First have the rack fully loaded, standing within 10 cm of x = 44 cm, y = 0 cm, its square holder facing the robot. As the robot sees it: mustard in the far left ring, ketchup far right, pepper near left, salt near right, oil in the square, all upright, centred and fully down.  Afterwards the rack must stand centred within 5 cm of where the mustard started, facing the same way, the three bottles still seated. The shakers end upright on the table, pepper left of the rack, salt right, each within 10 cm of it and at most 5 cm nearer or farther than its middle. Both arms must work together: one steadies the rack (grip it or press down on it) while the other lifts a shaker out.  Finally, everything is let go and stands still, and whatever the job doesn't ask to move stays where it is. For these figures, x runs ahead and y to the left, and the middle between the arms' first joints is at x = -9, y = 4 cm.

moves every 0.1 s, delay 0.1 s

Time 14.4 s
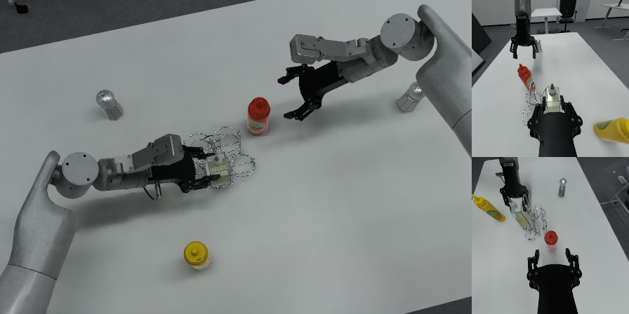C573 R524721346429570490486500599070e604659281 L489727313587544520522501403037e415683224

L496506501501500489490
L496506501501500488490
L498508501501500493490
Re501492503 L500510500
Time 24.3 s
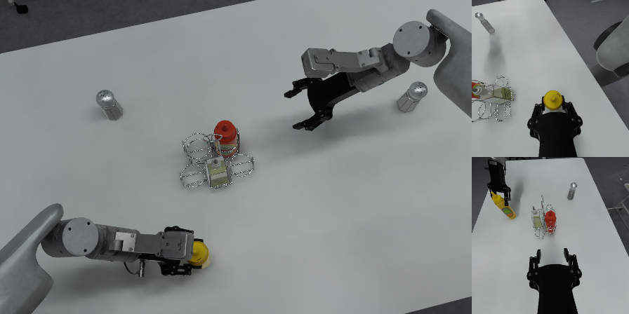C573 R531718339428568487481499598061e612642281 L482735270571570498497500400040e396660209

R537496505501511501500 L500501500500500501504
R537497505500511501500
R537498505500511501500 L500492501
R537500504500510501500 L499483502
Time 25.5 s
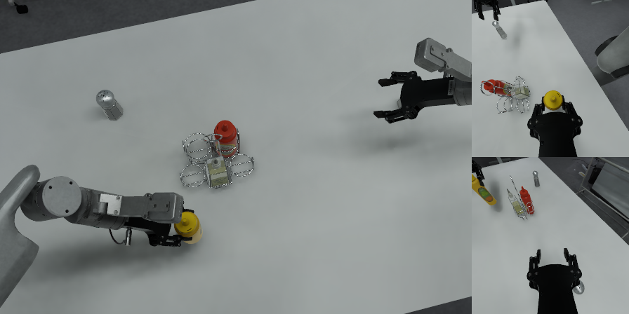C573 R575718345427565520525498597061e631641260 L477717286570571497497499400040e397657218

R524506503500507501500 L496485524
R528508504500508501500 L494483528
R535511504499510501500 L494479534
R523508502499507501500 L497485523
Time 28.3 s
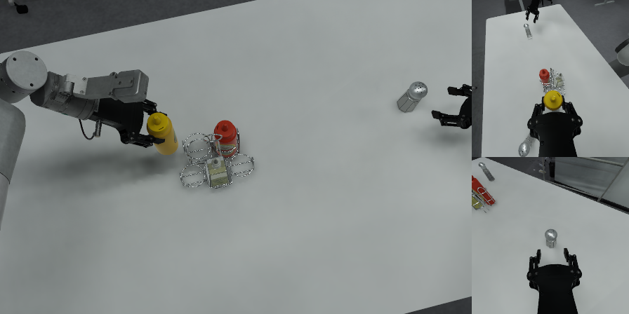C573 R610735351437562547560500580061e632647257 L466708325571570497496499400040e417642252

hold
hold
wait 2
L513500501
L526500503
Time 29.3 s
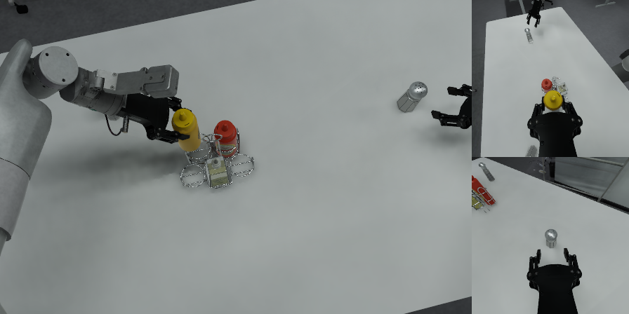C573 R610735351437562547560500580061e632647257 L479708327571570497496500400040e420642254

L505517500
L501524499e507507504
R493506505 L500525499e507506503
R487512510 L499522499
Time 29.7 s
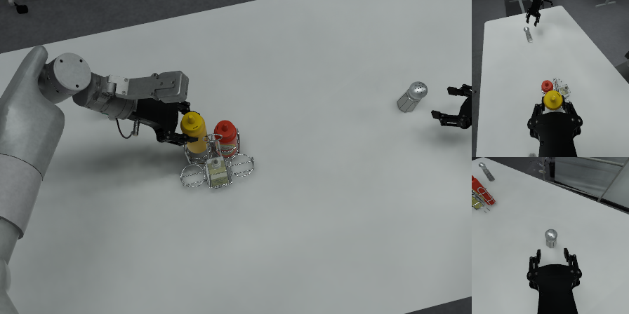C573 R609736352437562547560500580061e631649259 L480716328571570497496500400040e423645256

R482516512 L500525499
R483517512 L500531499
R483516511 L501535498
R484515511 L501536499
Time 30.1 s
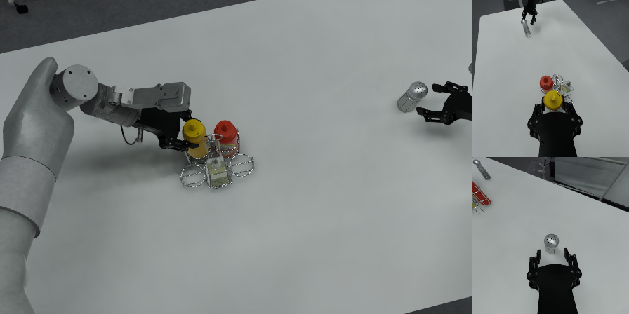C573 R602743356437562547560500580061e626653263 L480728328571570497496500400040e428651257

R486513510 L500527499
R487513510 L500519498
R493507506500501500462 L500509499500500501516
R497502502500501501462 L500504498500500501516
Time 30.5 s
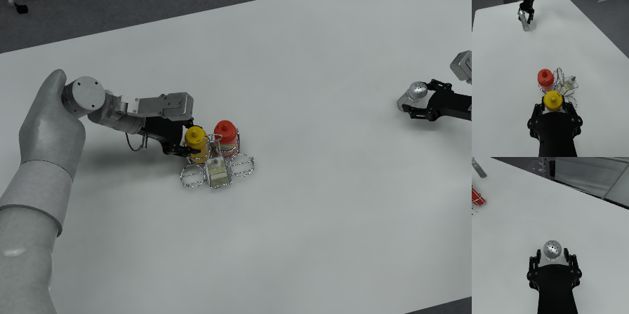C573 R598747359437562547560500580050e623657266 L480734328571571497496500400044e431655258

R500500501500500500474 L500501499500500500511
R501500500500500500488 L497501500
R500500501500500500488 L498501500
R500500501500500500488
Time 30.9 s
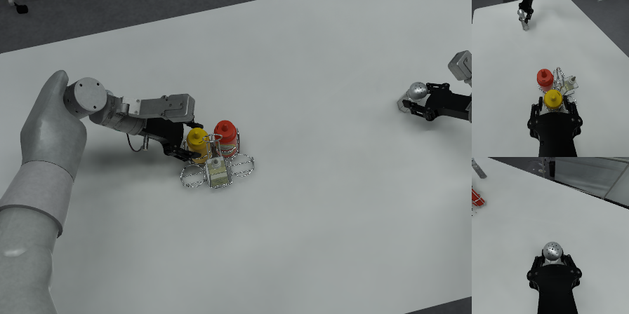C573 R598747359437562547560500580037e623657266 L480734328571571497496500400055e431655258

hold
hold
hold
L492494500
L486487500
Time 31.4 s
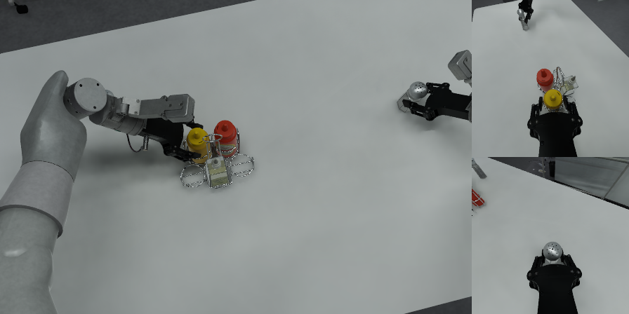C573 R598747359437562547560500580037e623656266 L480734327571571496495499400055e430654258

R499488499 L476478504
R498477498 L472473505
R488474495501499500490 L472481508501493500507
R477479489501498500490 L475490509502487499507
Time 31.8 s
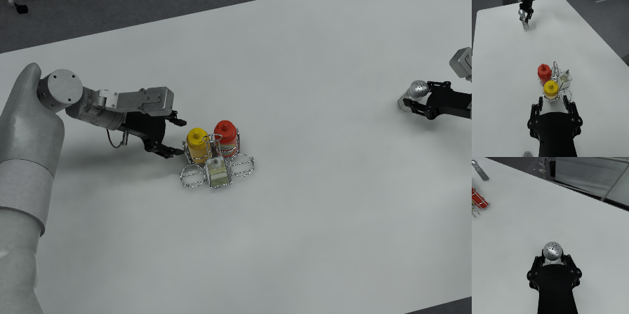C573 R594740357437562546559500581037e627652263 L469725329571570501502500400058e424651255

R477485488 L481495505501489499505
R477490488501497501490 L483497505500490499500
R472494485501497500490 L484498507501489498500
R467495483500497500490 L481499506501488498500
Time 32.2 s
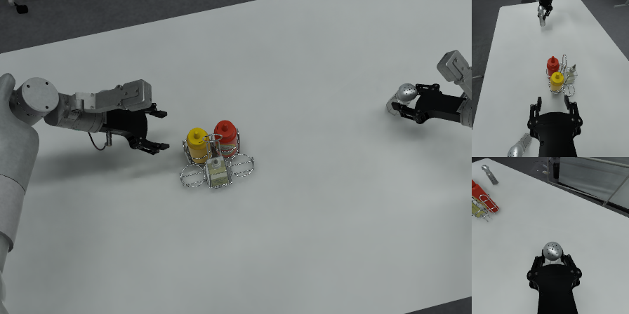C573 R585738352435562545557500582037e631648259 L462725331571569512516501401061e417649250

R467494483500496501490e506498489 L481500505500487499500
R468495484500496501490e505500490 L482501505500487499500
R469499481500497500490 L482500505501488499500
R468498480500497500490 L481501505501488498500
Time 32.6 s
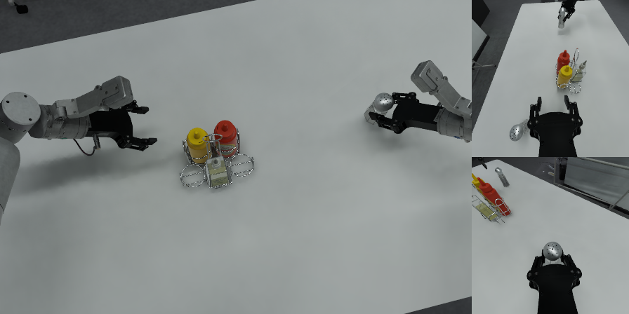C573 R570736344433562541552500585037e633646256 L454725334568568528536502407061e410648244

R467496481500497501490 L481503505501488498500
R467496482500497500490 L481505504500488499500
R467497482500497500490 L482505504500488499500
R467496482500496501490 L482505504501488499500
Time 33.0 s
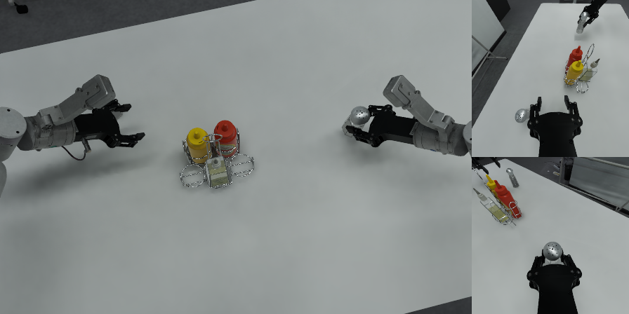C573 R559735338432562539549500587037e634646255 L447726336564566538550502413061e406649239

R467496482500496500490 L482506503501488498500
R467496483500497500490 L482507503500488498500
R465495483500496501490 L482508503500488499500
R466496482500496501490 L483507503500488499500
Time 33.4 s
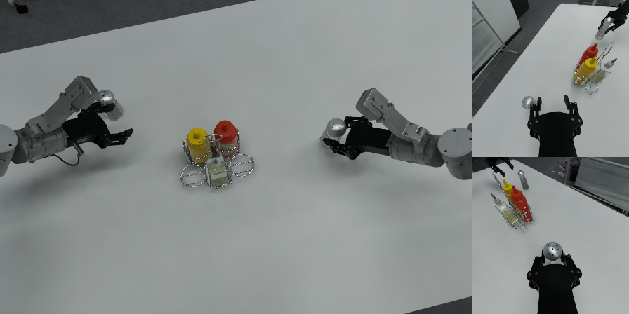C573 R545734330430562535545500589037e633647256 L438729338556565551566502425061e403650234

R465496482500496500490 L482507503500487498500
R465496482500496500490e497510502 L482507503501487498500
R465495482500496501490e496511502 L482508503501488499500
R468499480499497501490 L483508502500489499500
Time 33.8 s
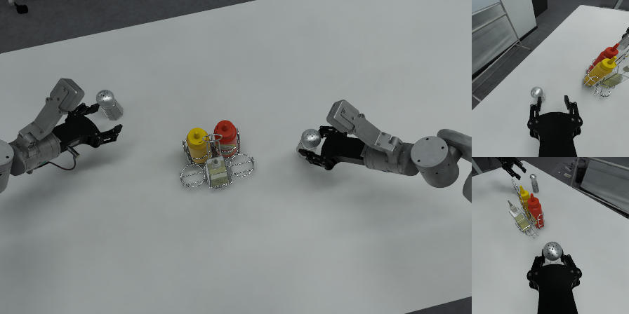C573 R532732323428562532541500591037e632649257 L431732340547563562579501439061e401652230

R471499482499497500490 L486506502500490499500
R475496487 L488505502500492499500
R480496490501498501490 L491504501500494499500
R485497493 L492503501500495500500
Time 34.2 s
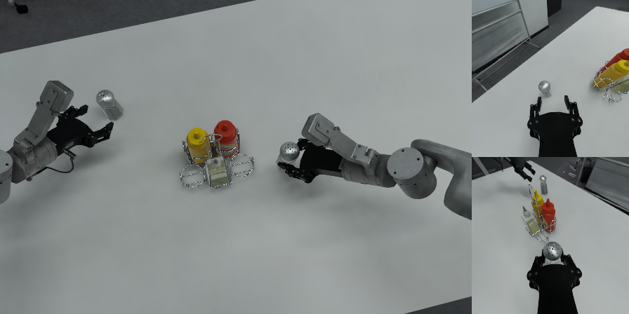C573 R524732318428562530539500592037e630651259 L427734341542562567585501447061e400653228

R488498494500498500490 L494502501500496500500
R489499494 L495502501500497499500
R490498495 L495502500500497499500
R492498496 L495502500500497500500
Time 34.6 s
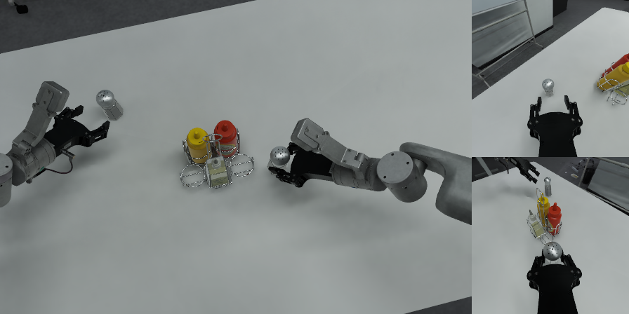C573 R519732316427562529537500593037e629653260 L424735341538562569587500451061e400653228

R494498496 L497501500
R494499496500499501490 L498501500500498500500
R494499496 L497501501
R494499497 L497501500500498499500
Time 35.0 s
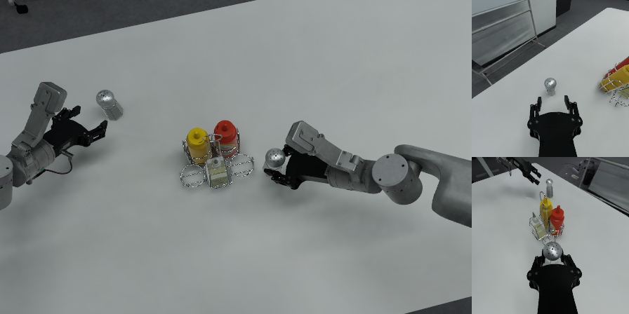C573 R517731315427561529537500593037e629653261 L423735341537562570588500453061e400654227

R495499497 L497500500e500505496
R497499498
R499500499
R499500499
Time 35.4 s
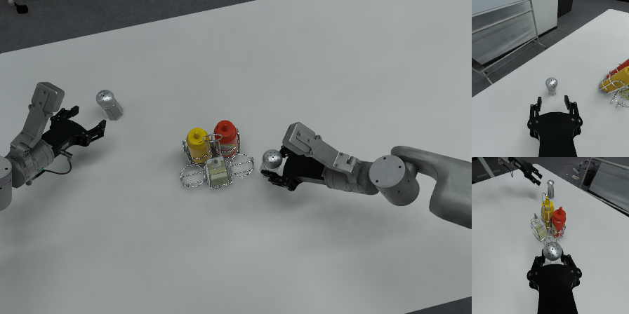C573 R516731315427561529536500593037e627654262 L423735341536561570589500454061e400655226

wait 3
R489500503
R478499507
R470498511 L504506507
R468497513 L508513514
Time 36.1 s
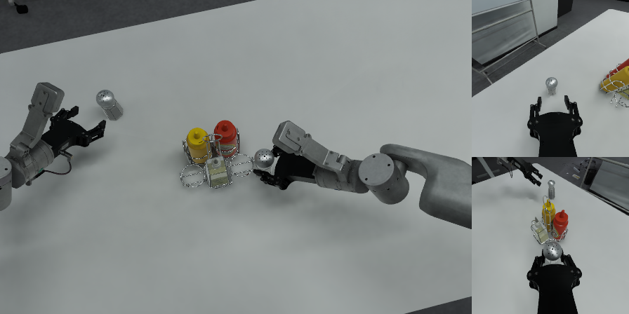C573 R510732316427562529537500593037e624656265 L422736342536562570589500455061e401656228

R475499510 L513517517
R482501507 L512517518
R492509505 L511516517
R497515503 L511515516
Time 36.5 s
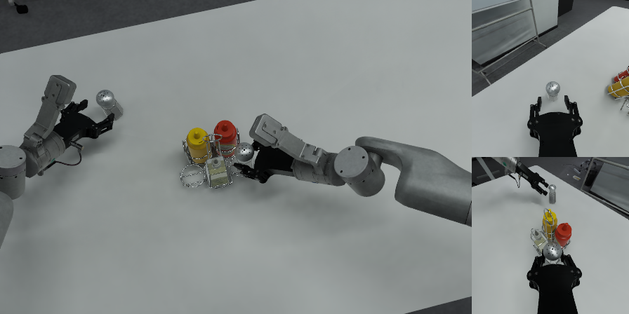C573 R502734320426561529537500593037e618661269 L427743350536562570589500454061e408661236

R500518500 L510513515
R500518499 L510512514
R500519499 L506507508500500500462
R500521499e495514497 L503503502500500500462
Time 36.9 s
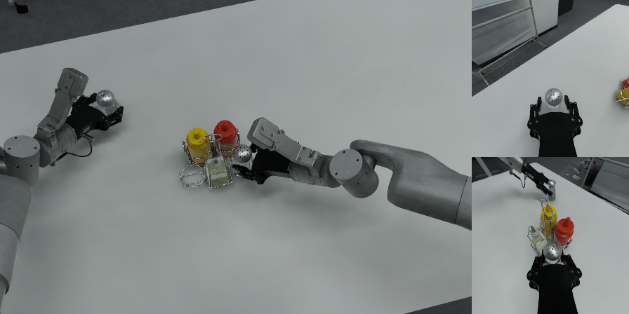C573 R502741320426561529536500593037e616664270 L429746354536562570589500454044e413664241

R500518499e495513496 L501501500500499500473
R500514499 L501501500500500500487
R500507500500499500514 L501501500500500500487
R500502500500499500510 L500501500500500500487
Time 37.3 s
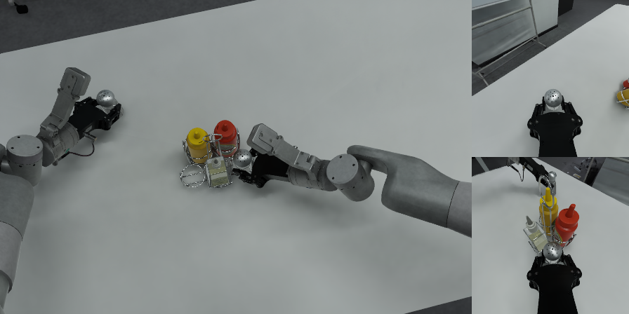C573 R502746319426562528536500593039e615667269 L429746354536562570589500455038e414664241

R500500500500500500507
hold
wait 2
L501490500
L501479499
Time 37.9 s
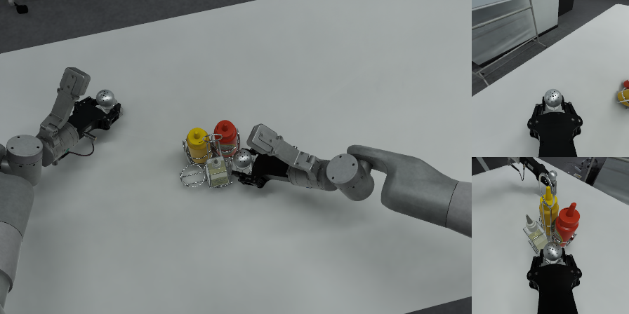C573 R502746319426562528536500593046e616666269 L431745354536562569589499454038e411662239

R506495498 L504472491501501500490
R512489495 L509472482501502500490
R512491497 L507482484e483493480
R513490498 L509487483501503500490e486498481
